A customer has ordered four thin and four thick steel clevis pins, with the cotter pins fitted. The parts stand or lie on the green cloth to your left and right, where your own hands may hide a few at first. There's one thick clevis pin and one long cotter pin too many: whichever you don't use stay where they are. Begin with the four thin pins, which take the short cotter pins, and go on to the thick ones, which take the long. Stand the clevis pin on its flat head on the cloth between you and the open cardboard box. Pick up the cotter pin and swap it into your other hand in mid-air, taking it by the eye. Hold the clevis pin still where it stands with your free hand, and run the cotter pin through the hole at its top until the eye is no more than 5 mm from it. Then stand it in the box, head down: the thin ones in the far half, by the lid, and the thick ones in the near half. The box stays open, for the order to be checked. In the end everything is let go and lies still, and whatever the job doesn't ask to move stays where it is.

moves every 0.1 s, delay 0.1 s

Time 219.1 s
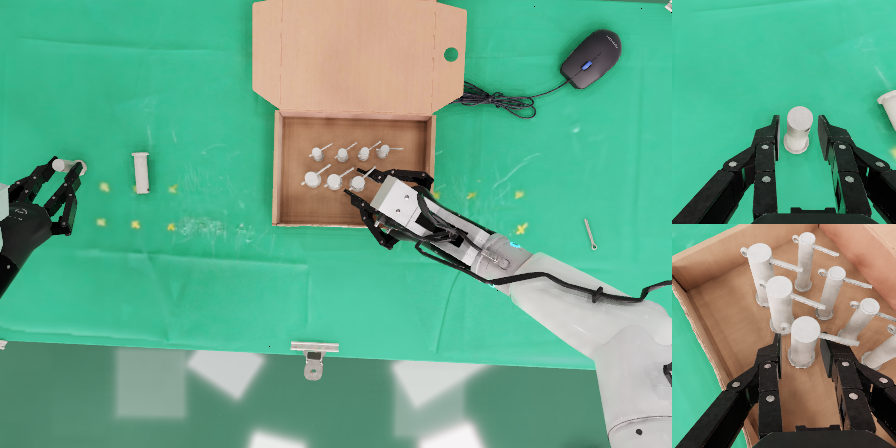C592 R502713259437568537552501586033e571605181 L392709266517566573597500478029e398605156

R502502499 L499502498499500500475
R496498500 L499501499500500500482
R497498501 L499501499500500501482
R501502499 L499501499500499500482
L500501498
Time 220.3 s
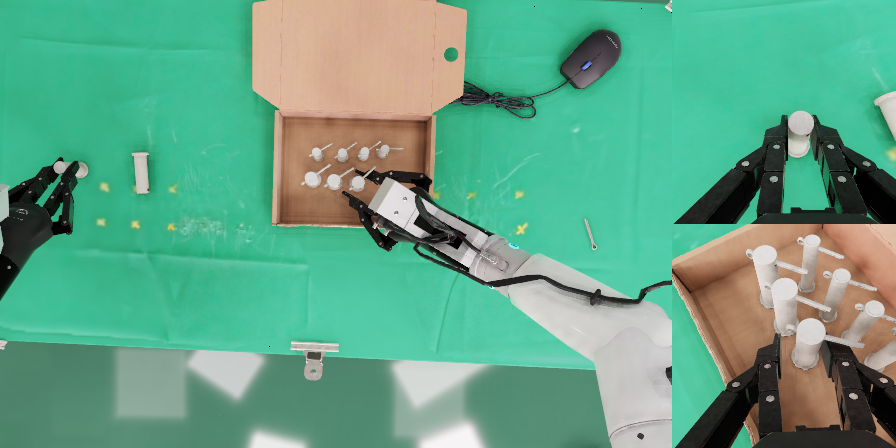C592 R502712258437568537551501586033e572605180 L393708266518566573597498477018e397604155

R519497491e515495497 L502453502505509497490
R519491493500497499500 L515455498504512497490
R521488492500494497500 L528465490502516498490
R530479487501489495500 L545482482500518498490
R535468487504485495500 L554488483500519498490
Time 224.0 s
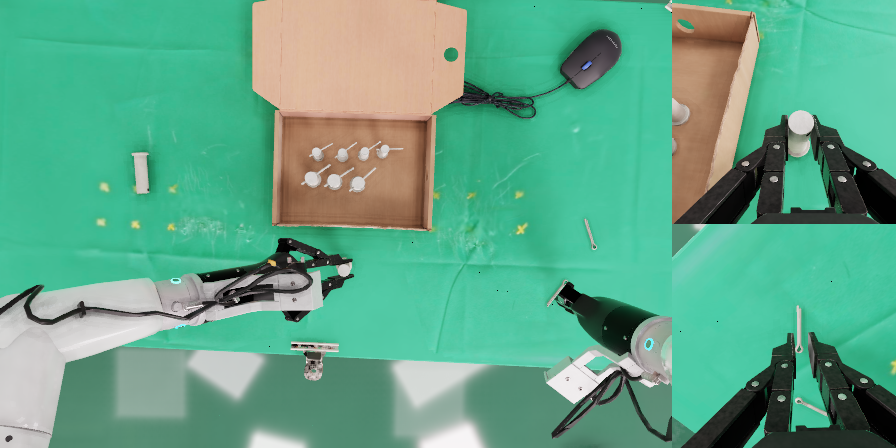C592 R584711214501600500420501561012e607578177 L501708226574567507509501400018e418608177

R499519499 L501502500
R499519498 L501502499
R499513498 L501502499
R499508498
R500505500 L501501499499500500515
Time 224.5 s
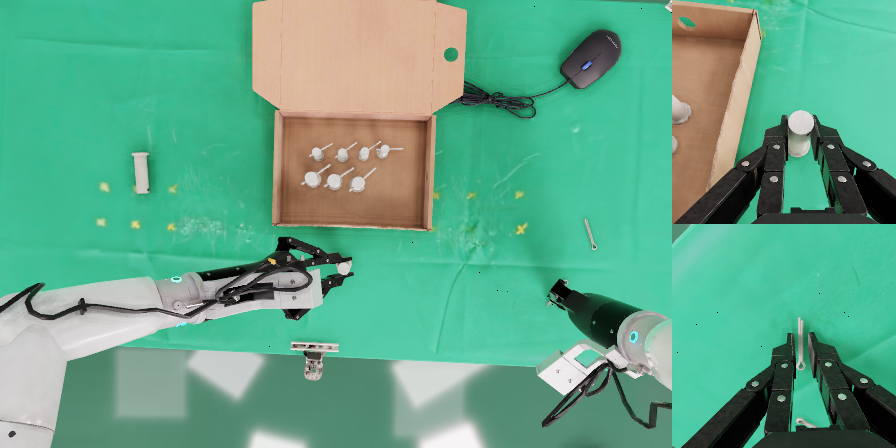C592 R583718214500600500421500561012e605581177 L501709227574566507509501400018e419608178

R501503500 L500501499500500500515
R501502500 L500501499500501500513
R501502500 L499502498
R501502500500500500488
R501502500500500500488
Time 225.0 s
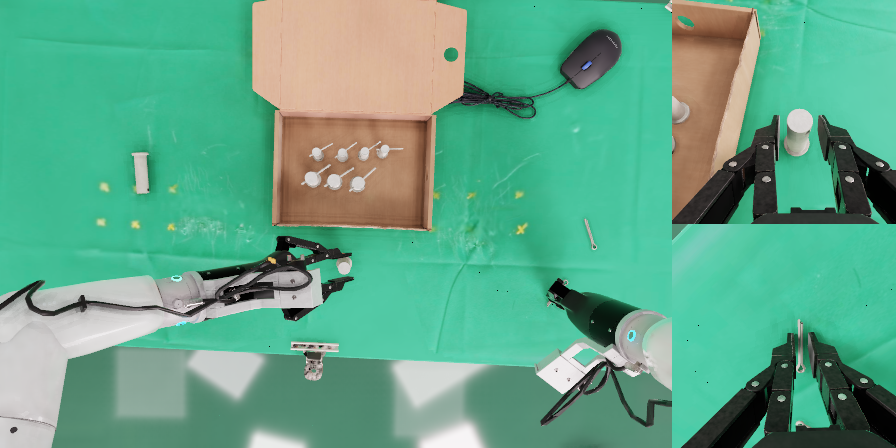C592 R583718214500600500421500561009e604582177 L501709227575566507509500400032e420607178

R501500498500500500495
hold
hold
R503501500
R502501500
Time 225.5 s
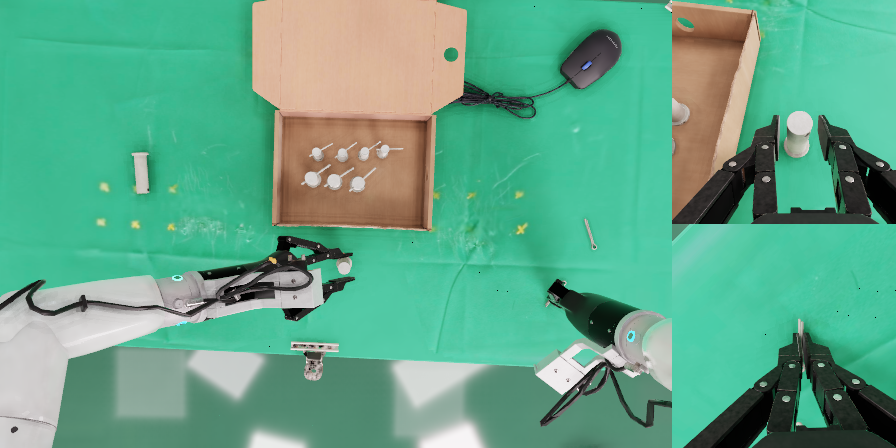C592 R583718214500600500421500561003e605582177 L501709226575566507509500400032e419608178

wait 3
R501493500500501500498 L496494500501499498500
R501485500499501500498 L492488499501499497500
R492475503498510504498 L485481498500493493500
R480470507498519507498 L481475497500487489500
R463472510498530511498 L481482489499481487500
R449476511497537513498 L483490482498478487500
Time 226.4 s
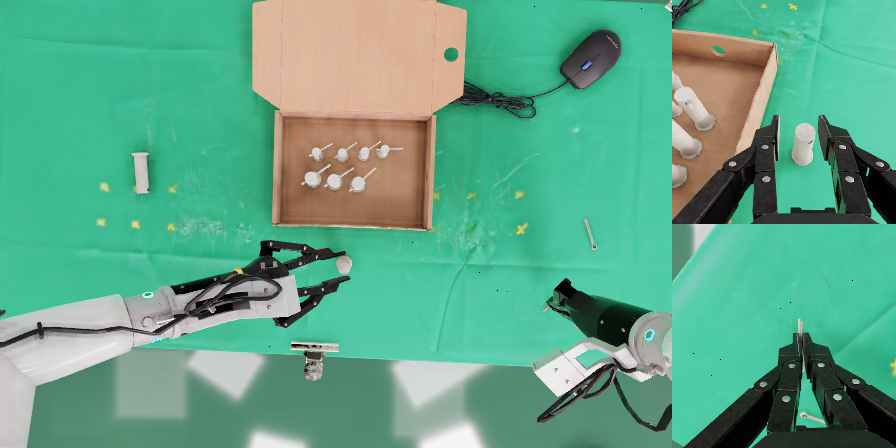C592 R577710213493600497435498576003e607578177 L498698228581555519521502402032e412610166

R447482510495542514498 L489497476492473485500
R451486508493544513498 L494500475486469484500
R457489505490544513498 L500501473477465479485
R458490505489543513498 L504500472472462475485
R461491505487544512498 L505502472470463474490
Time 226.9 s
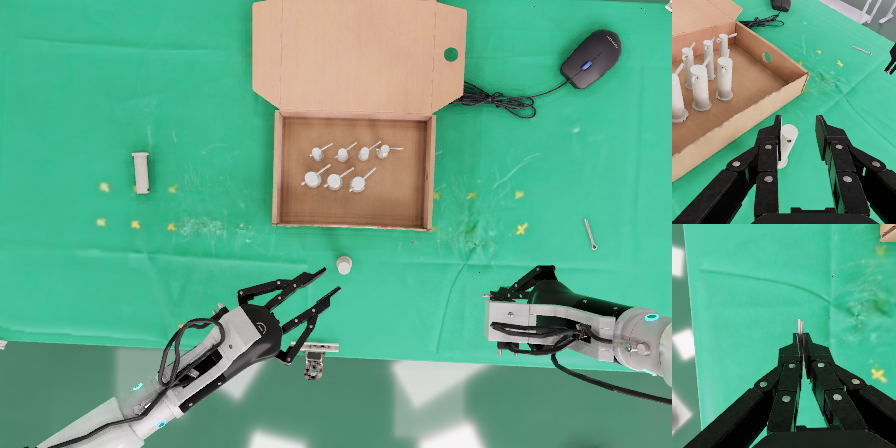C592 R553702217469595500511504599003e608579175 L494692223575538554565470430024e413616130

R461490504485543513498 L507501471470466473500
R461490505483542513498 L505501478478474480500
R461490506482542514498 L503501484486481487500
R457489506481541515498e495515491 L500501492493490494500
R456490504480539515498 L500501496498497498500e497497496
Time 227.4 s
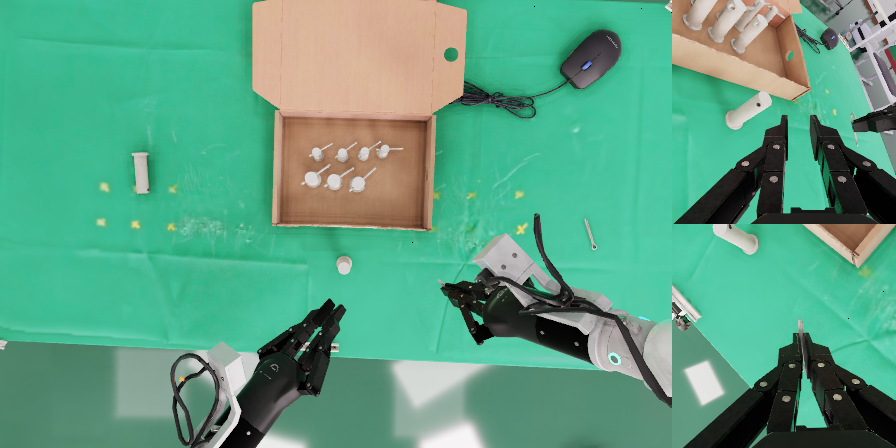C592 R534697220450586505574540554003e607583171 L497692214559537572568429481019e427613105

R448489504478538516498 Le491499502
R443488505478537518498 L496503500
R443489508483528516498 L496502501
R448494505487520513498 L498501501
R462500505493513508498
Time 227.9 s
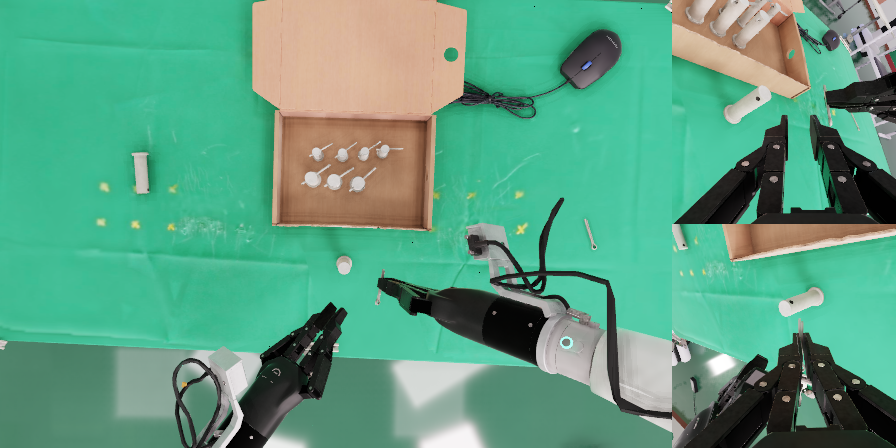C592 R509692223434574513572567483003e604591168 L497692213558537573567428483019e426613104

R476505502497508503498
R489505500499503501498 Le493499502
R494500500 Le493499502
R497498501
R497497501
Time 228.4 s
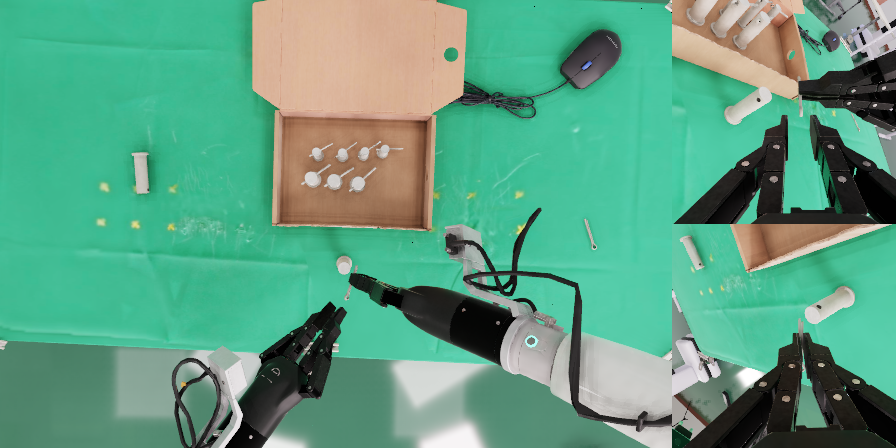C592 R502694223432572516567569473003e600595167 L497692214558537573567428483019e425613104

R497498501
R498498501
R499499501
hold
hold
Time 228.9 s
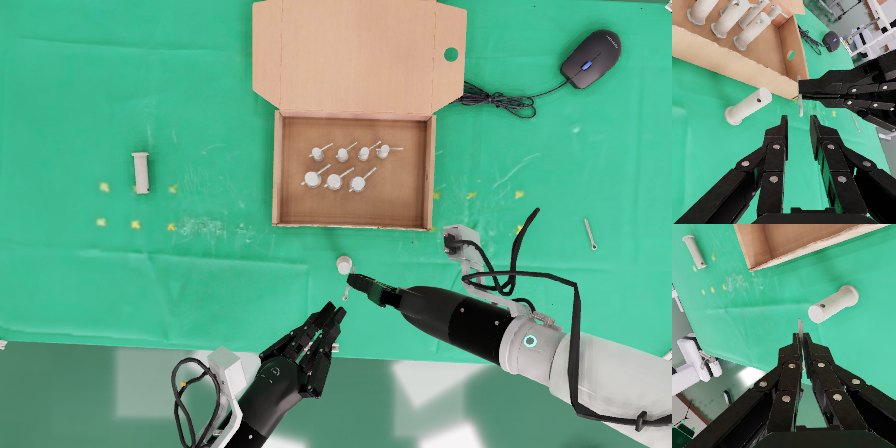C592 R501693224432572516567569473003e600595167 L497692214558537573567428483019e424613105

hold
L504501503500500500493
L509501507500500501493
L509501509
L509500508
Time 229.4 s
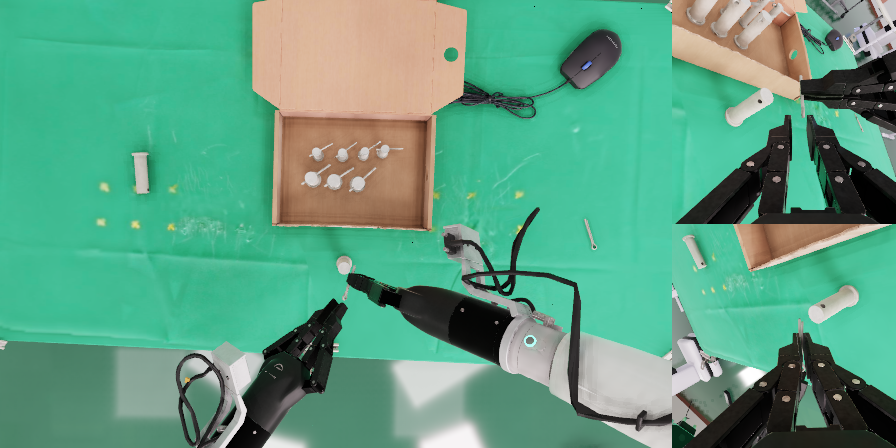C592 R501693224432572516567569473003e600595168 L498693215558538573568429483013e425613105

L505501505
L503501502
L501500500500500500488
L502500499500500500488
L502500499500500500495e496500502
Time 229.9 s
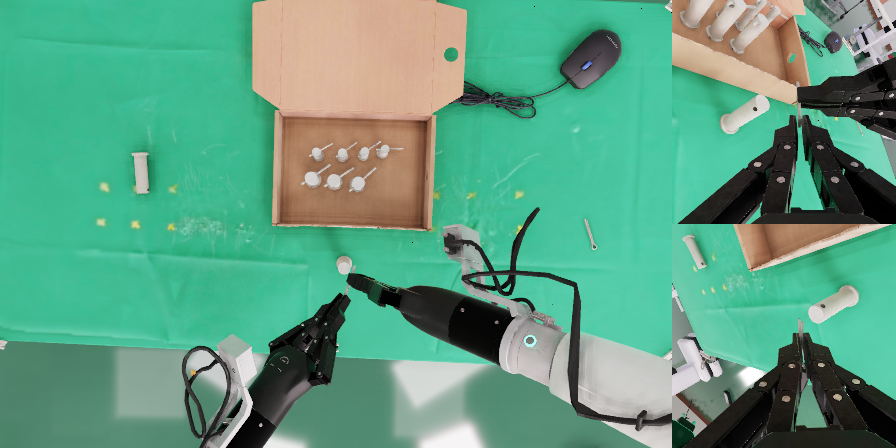C592 R501693224432572516567569473003e600595168 L500693217557537573568429483004e426614107

Le496500502
hold
hold
hold
hold
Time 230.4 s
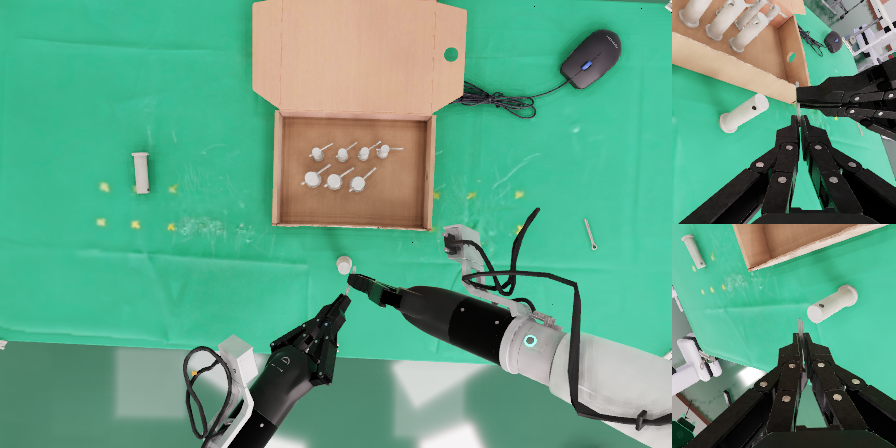C592 R501694223432572516567569473003e600595168 L500693217557537573568429483003e425614107

hold
hold
R500499500500501500514
R500499500500501500510
R500500500500500500507
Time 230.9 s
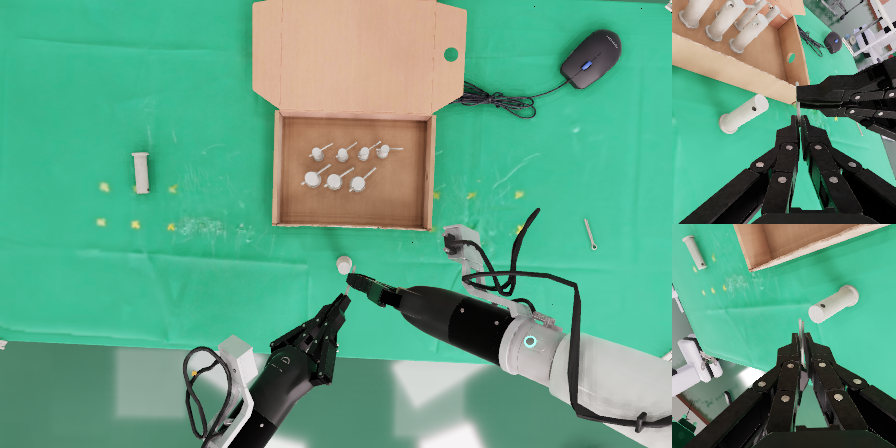C592 R501693224432571516567569473008e600595167 L500693217557537573568429483003e425614107

hold
hold
L498500501
R504496498500499501500 L498500501
R509491496500499502500
R514491496504496501500
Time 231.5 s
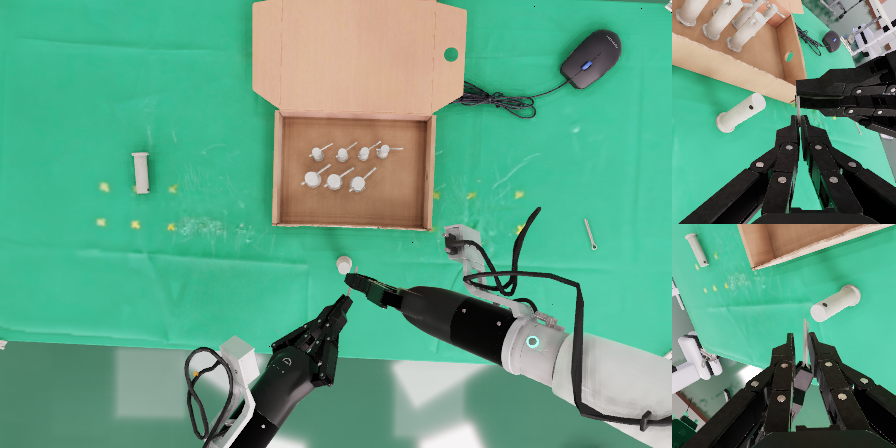C592 R501692223431571516566570474012e601595167 L500693217558537573568429483003e425614107

R518496495508492500500 L499501500
R514511494515487496500 L496503499503503504498
R509522495521482493500 L493504498506506507498
R502527494528476490500 L486505496510509513498
R499527497532474489500 L482506494513512517498
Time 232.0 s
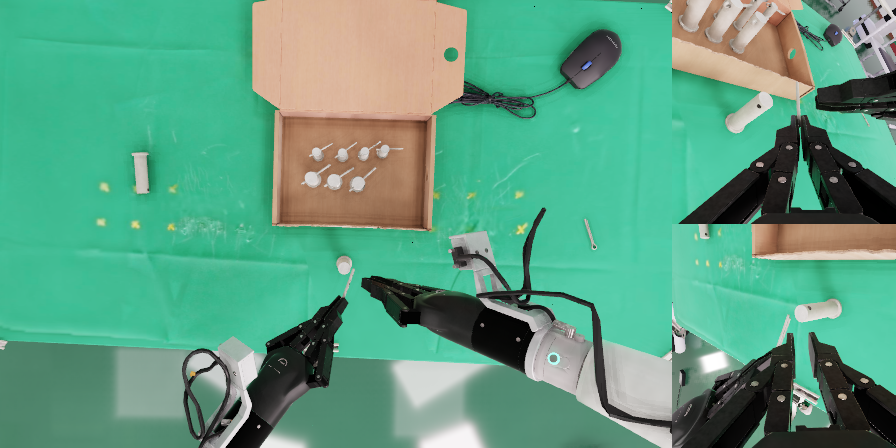C592 R507695223431570519572568514013e602596161 L498694216559538572572436474003e423614108

R496526496532473488528 L478510490516516521498e477496511
R496527496532473488528 L475512489519520524498e475496514
R491527500531475487519 L472512493518519523498
R487530501530477486505 L473512494517518522498
R479523503522484490500 L481511494512514516498
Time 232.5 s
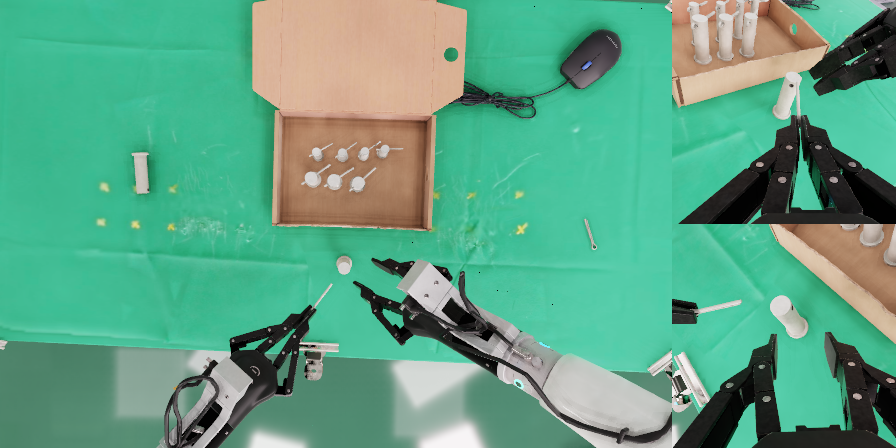C592 R506708224436571529558521579040e596604154 L486700211564542565576481438003e415613113

R476516508514492495500 L486511497509510512498
R480508508508497499500 L495509501506506507498
R487504503503500501500 L502507504502503503498
R494502500501501501481 L505502504
R498502500500501500481 L504499502
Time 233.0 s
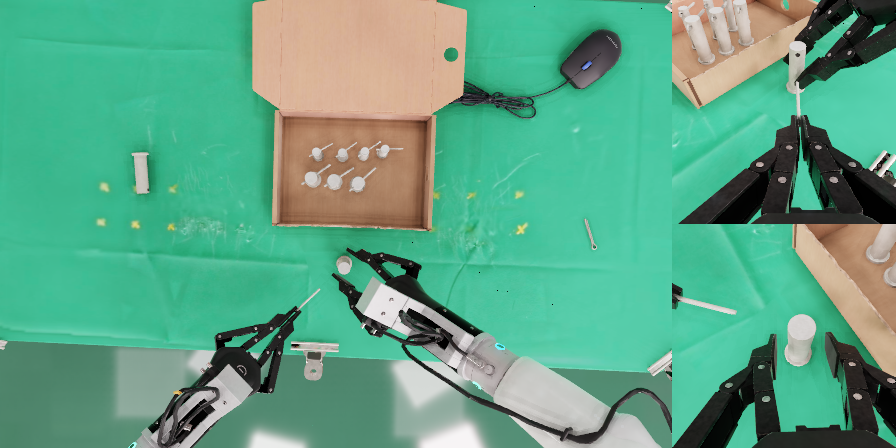C592 R498713227436568536549500587038e588610151 L481705211565546561569500427003e412613117

R500502499499500500466 L503499500
R500501499500499500475 L504499500
R500500500500500500482 L503499500
R500500500500500500482 L503499500
R500500499500500500482 L502499500
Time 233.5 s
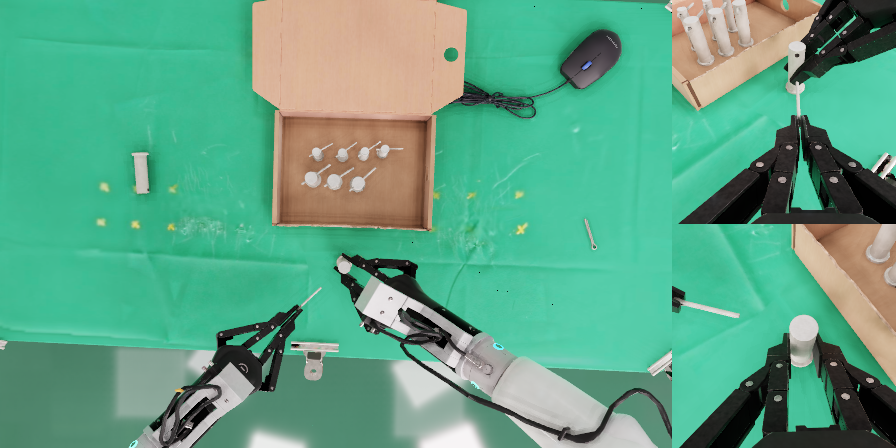C592 R497714227436568536550501587019e587611151 L482705211565546561568500427003e412613117

R501501499 L502499499
R500502500
hold
hold
hold
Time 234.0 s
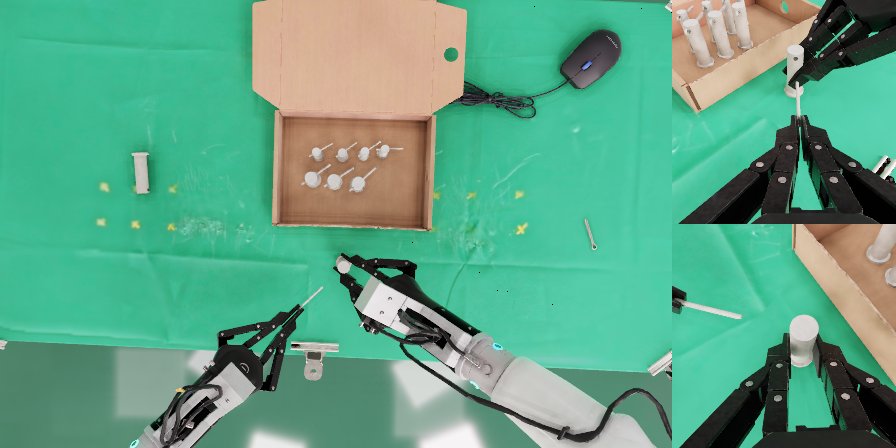C592 R497714228436568536550501587018e587611151 L482705211565545561568500427003e412613117

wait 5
R501500499 L504500504
L508499508
R500500500 L511497513
L512497517502499499498
L509498514
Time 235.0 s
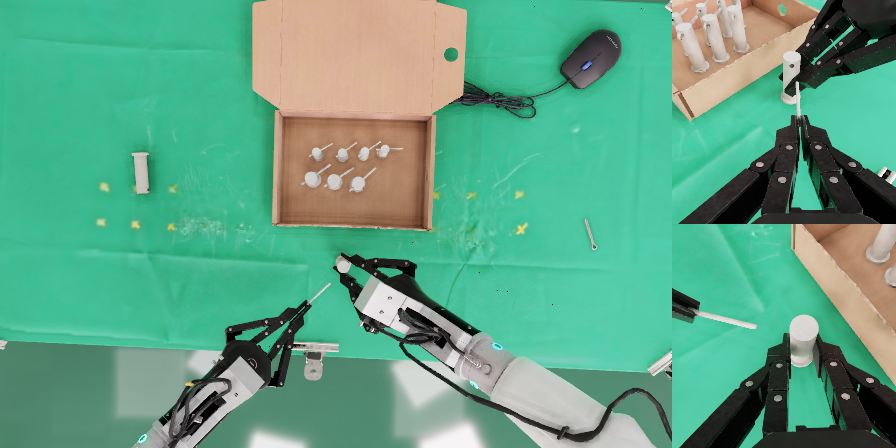C592 R497714228436568536550501586019e587611151 L486705213565545561568500427003e413614118

L506498510
L502498507
L501499504
L500499503
L500500502
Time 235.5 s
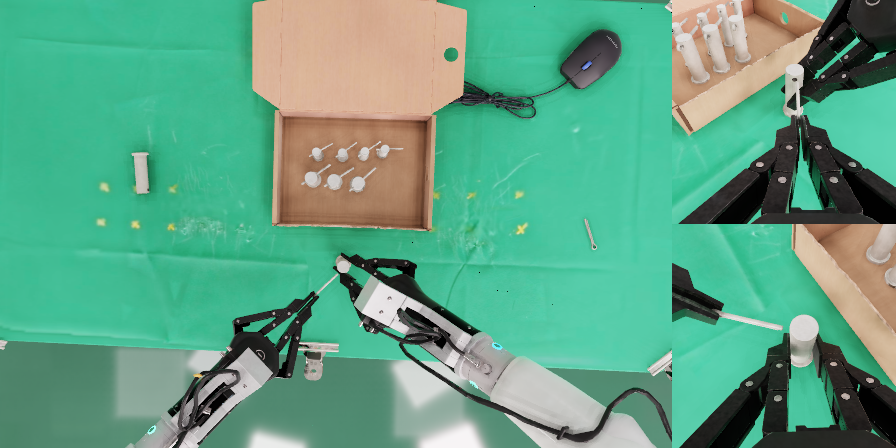C592 R497714228436568536550501587019e587611151 L488704216565544562569500427003e415615120

L500500502
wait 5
L499500501
L500500501
hold
L501500501
